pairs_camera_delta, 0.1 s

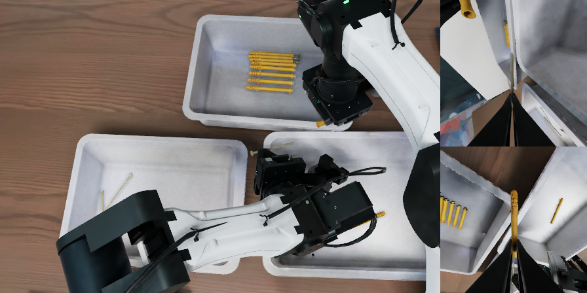R 184 -48 790, 7 47 88, 42 78 -45, 7. L 73 14 783, -24 -61 76, -5 78 62, 2. Camera 873, -10 -38 -92

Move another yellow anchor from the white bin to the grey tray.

R: position x=-4 y=+0 z=+0 rotation rx=-0.3 ry=-0.7 rz=-0.4 grip=-7 | L: position x=+14 y=-14 z=-19 rotation rx=+6.6 ry=+1.1 rz=-2.8 grip=-2
